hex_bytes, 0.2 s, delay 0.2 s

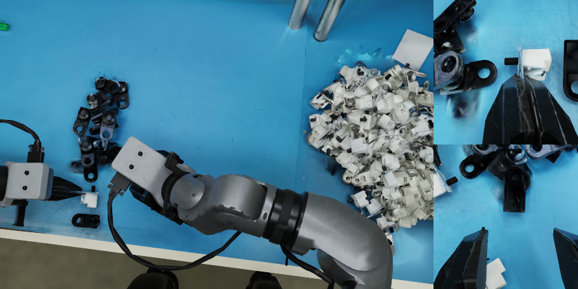R -105 786 109, -54 77 33, 53 0 85, 44. L -213 813 83, 79 61 -5, -6 0 -100, 2. Camera 837, 0 98 19, 100 0 0

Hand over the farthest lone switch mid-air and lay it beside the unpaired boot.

8087E98AA7DA8088249387F58008018067F67F8BA3
